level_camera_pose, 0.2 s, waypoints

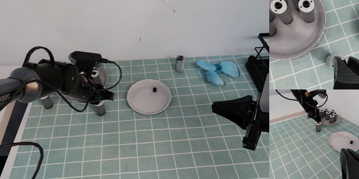R 154 372 282, -81 32 49, 51 1 86, 0. L -134 487 422, 14 86 48, 96 0 -28, 11. Camera 566, -4 74 67, 100 5 0
R539593320419532549551501586000 L467622356514586548596500472011

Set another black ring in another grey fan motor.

R538593320 L467623356514587548596500473005
